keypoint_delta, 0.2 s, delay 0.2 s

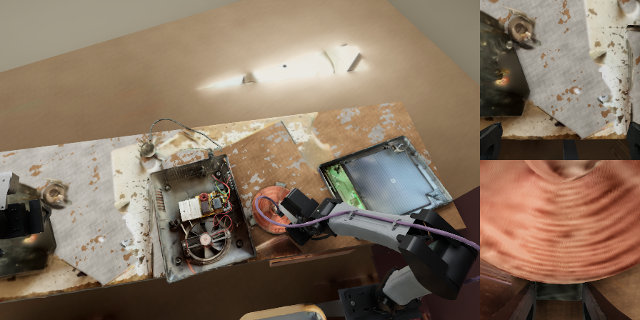R 178 937 247, -11 99 12, 74 0 68, 32. L -479 653 204, -5 89 45, 99 -2 15, 90. Camera 951, 0 88 47, 100 0 0

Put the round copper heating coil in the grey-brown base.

R501482504520500524473500481 L500500500
